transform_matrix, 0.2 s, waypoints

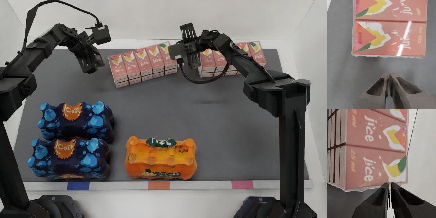R 598 -54 100, 40 59 -70, 73 26 63, 0. L 524 213 108, 16 -39 -91, -95 -31 -3, 0. Camera 5 -2 852, 42 -1 -91, 0 -100 1
right matrix: -0.555 0.729 0.402 0.598 0.767 0.261 0.586 -0.054 0.322 0.633 -0.704 0.100; gripper: 0.000
left matrix: 0.268 -0.950 0.157 0.524 -0.869 -0.309 -0.386 0.213 0.416 -0.033 -0.909 0.108; gripper: 0.000

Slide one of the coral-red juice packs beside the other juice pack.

right matrix: -0.528 0.729 0.435 0.608 0.786 0.226 0.575 -0.065 0.321 0.646 -0.693 0.111
left matrix: 0.267 -0.951 0.158 0.524 -0.869 -0.308 -0.386 0.213 0.416 -0.034 -0.909 0.108
